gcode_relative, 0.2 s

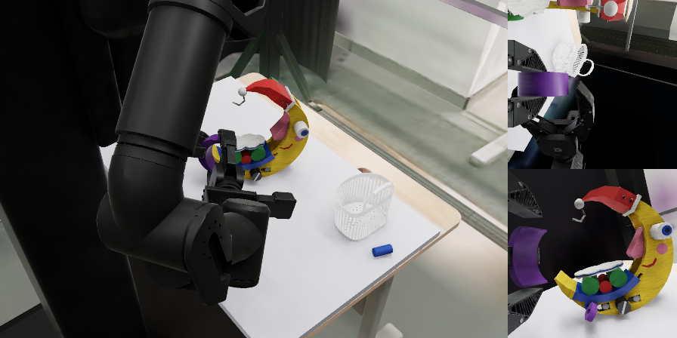R 135 -12 170, 47 87 -16, -32 0 -95, 94. L 116 10 179, 48 -86 -16, -82 -50 27, 34. Camera -320 -720 898, 45 58 -68, 79 -61 0

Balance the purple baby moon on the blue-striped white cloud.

T1 G91 G1 X0.0 Y0.0 Z0.0 A0.3 B-0.2 C0.0 S54.1
T2 G91 G1 X0.0 Y0.0 Z0.0 A0.0 B0.0 C0.0 S0.0
